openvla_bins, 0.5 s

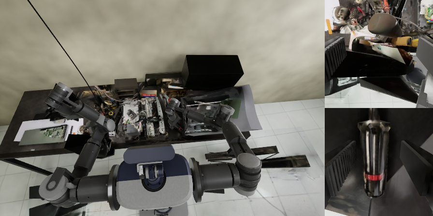R 120 141 1398, 22 35 91, 67 -73 12, 49. L -474 69 1038, -2 27 96, 100 -8 4, 74. Camera 1300, -3 -54 -84

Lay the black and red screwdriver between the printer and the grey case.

128 132 137 128 127 128 76 128 128 128 128 128 128 254
